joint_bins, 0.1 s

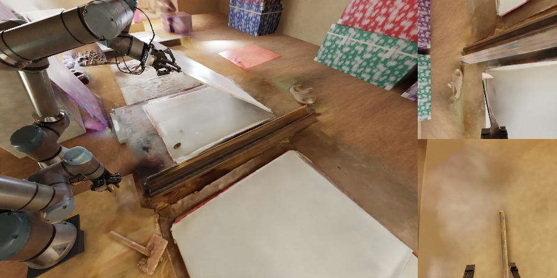R joints 101 -83 160 -166 -90 -83, 213 -46 52, -1 0 -100, -100 -8 1, 34. L joints 65 -65 53 50 73 78, 727 121 515, 81 -5 -58, -58 3 -82, 10. Camera 492 -586 845, 33 56 -76, 87 -50 1

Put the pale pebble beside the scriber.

128 128 127 129 128 128 105 128 128 128 128 128 128 0
